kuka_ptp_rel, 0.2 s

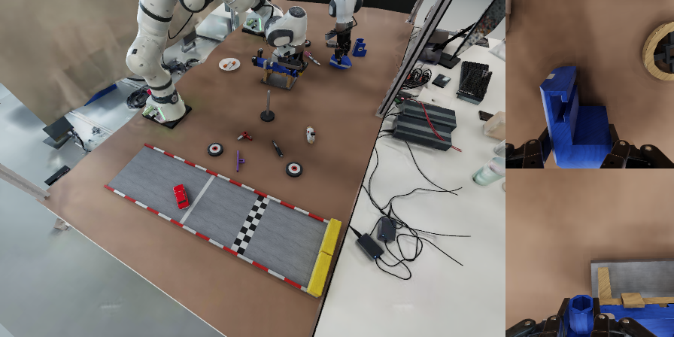R joints 25 32 18 -106 5 146 123, 487 -35 115, -2 27 -96, -100 -6 0, 29. L joints 19 47 -38 -105 55 150 143, 666 328 45, 26 -6 -96, 26 96 1, 61. Camera 846 -1128 869, -28 48 -83, 87 49 -2

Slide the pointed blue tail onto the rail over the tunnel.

R: GRIP(0.1)
L: PTP_REL {A1 0.13, A2 -0.33, A3 -0.23, A4 -0.08, A5 -0.40, A6 -0.32, A7 0.09}
L: GRIP(21.7)
